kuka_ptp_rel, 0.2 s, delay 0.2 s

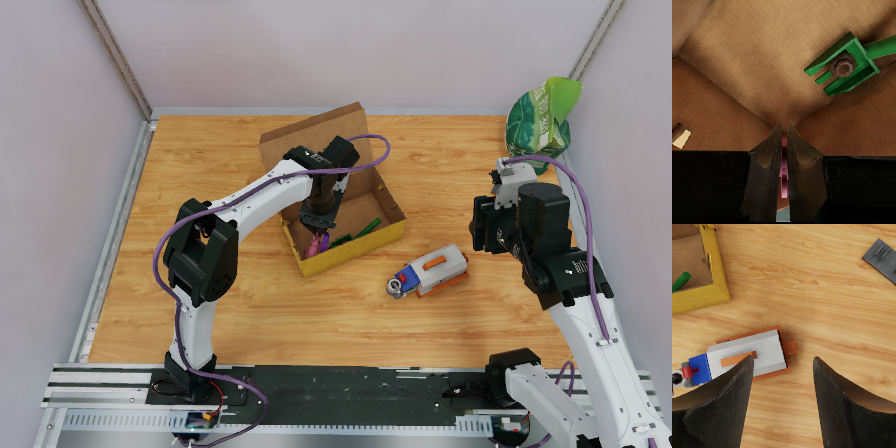R joints 11 48 55 -42 1 1, 256 -254 230, 80 15 -58, 19 -98 0, 49. L joints -38 116 98 -60 -6 -18, 322 65 85, 20 -4 -98, -33 -95 -2, 3. Camera -162 10 956, 50 2 -87, 1 -100 -1

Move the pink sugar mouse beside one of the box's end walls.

R: GRIP(49.3)
L: PTP_REL {A1 0.09, A2 0.29, A3 -0.92, A4 1.12, A5 0.02, A6 0.09}
L: GRIP(0.0)
